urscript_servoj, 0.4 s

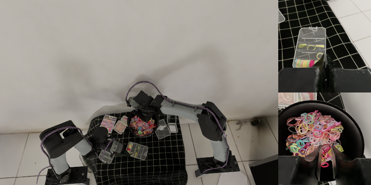R joints 53 119 91 -37 -3 -4, 272 -25 65, 21 37 -90, 85 -52 -1, 21. L joints -53 108 17 65 55 21, 81 74 26, -34 -91 -24, -94 35 1, 1. Camera -137 14 993, 54 -2 -84, -7 -100 -2
servoj([0.9274, 2.0686, 1.5874, -0.6504, -0.0479, -0.0766]) # right
rq_move(194) # right
servoj([-0.9190, 1.8809, 0.3022, 1.1304, 0.9612, 0.3686]) # left
rq_move(252) # left

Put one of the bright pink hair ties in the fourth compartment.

servoj([1.0076, 1.6816, 1.2740, -0.3825, -0.1095, -0.0619]) # right
rq_move(224) # right
rq_move(255) # left
